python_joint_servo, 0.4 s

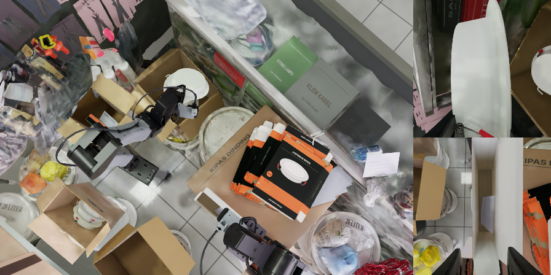R joints 89 62 86 -91 1 7, 8 -119 277, 3 39 -92, 99 -13 -3, 37. L joints -11 78 17 25 -13 79, 332 283 55, 82 6 -56, -56 -7 -83, 35. Camera 53 2 1219, 15 9 -98, 52 -85 0
right.servo_j([1.556, 1.084, 1.494, -1.582, 0.026, 0.119])
right.gripper.move(0.037)
left.servo_j([-0.188, 1.354, 0.305, 0.431, -0.221, 1.386])
left.gripper.move(0.035)

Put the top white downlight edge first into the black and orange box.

right.servo_j([1.455, 0.454, 1.303, -1.531, -0.097, -0.079])
right.gripper.move(0.092)
left.servo_j([-0.381, 1.025, 0.731, -0.512, -0.128, 1.457])
left.gripper.move(0.000)
